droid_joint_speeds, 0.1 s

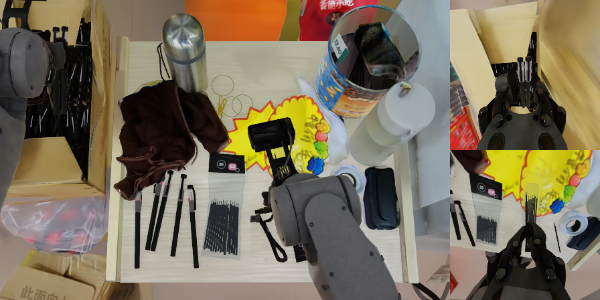R joints -79 -95 64 -92 -96 14 81, 364 -50 53, 26 5 -97, 22 -97 1, 2. L joints 48 -65 -68 -68 57 7 -66, 577 319 148, 45 -1 -89, -2 -100 0, 27. Camera 226 52 977, 22 0 -98, 0 -100 0

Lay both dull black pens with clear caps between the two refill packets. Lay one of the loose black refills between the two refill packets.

[0.00, 0.00, 0.00, 0.00, 0.00, 0.00, 0.00, 1.00, 0.00, 0.00, 0.00, 0.00, 0.00, 0.00, 0.00, 1.00]
